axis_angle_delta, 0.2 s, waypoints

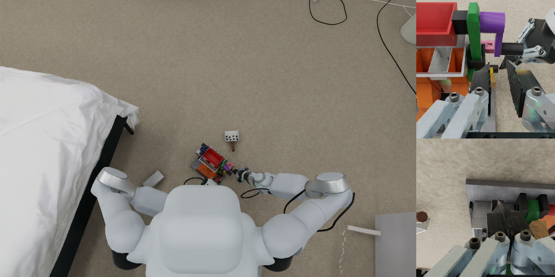R 367 -158 49, 39 45 -80, -79 61 -4, 0. L 301 -73 190, 68 -56 -48, -63 -77 0, 18. Camera 43 -14 1495, 34 0 -94, 1 -100 0

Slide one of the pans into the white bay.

right position: 0.3 0.4 -0.1; rotation: -0.72 0.13 -0.68 0.1
left position: 0.0 0.0 0.0; gripper: 1.9
